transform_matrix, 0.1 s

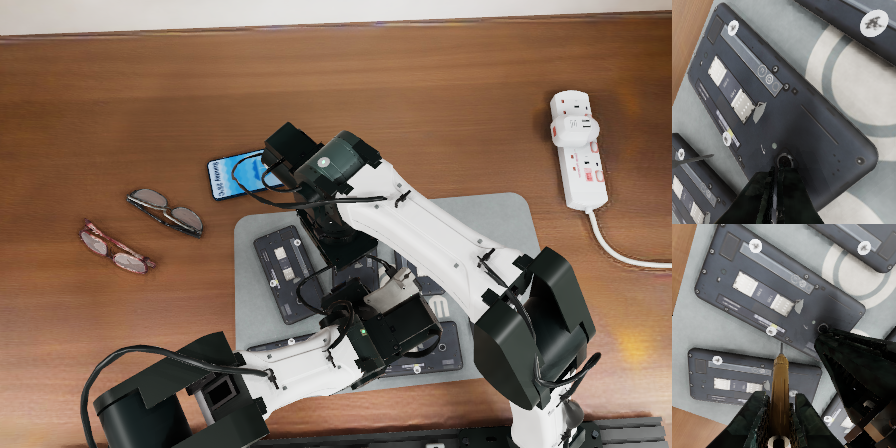R 282 16 115, -1 1 -100, -85 -52 1, 10. L 241 -8 24, 65 4 -76, -62 -55 -56, 0. Camera 35 20 886, 34 0 -94, -3 -100 -1
right matrix: 0.521 -0.853 -0.010 0.282 -0.853 -0.521 0.006 0.016 -0.010 0.006 -1.000 0.115; gripper: 0.010
left matrix: 0.437 -0.621 0.651 0.241 -0.837 -0.546 0.040 -0.008 0.330 -0.562 -0.758 0.024; gripper: 0.000

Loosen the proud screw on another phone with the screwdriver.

right matrix: 0.523 -0.852 -0.011 0.278 -0.852 -0.523 -0.008 0.017 0.001 0.014 -1.000 0.107; gripper: 0.000
left matrix: 0.443 -0.630 0.638 0.238 -0.841 -0.538 0.053 -0.005 0.310 -0.560 -0.768 0.019
